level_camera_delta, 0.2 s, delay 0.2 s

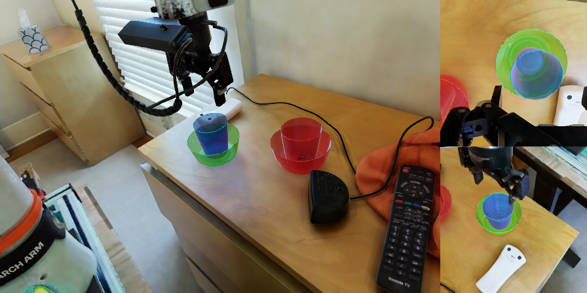R -82 286 530, 0 100 0, -74 0 67, 88. Camera 431, -11 61 79, 98 17 0

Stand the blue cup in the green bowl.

done
